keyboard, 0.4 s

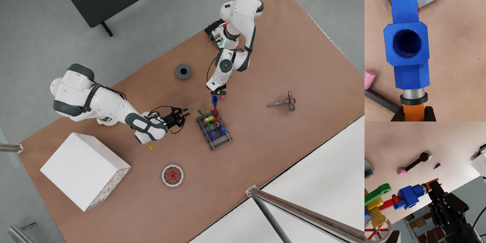R 16 1262 295, 76 38 52, -34 -46 82, 27. L 207 1354 468, -4 100 -4, -100 -4 3, 19. Camera 1466, -1 98 18, 100 1 0

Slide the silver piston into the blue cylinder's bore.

R> x1 L> r1 s6 l3 x19
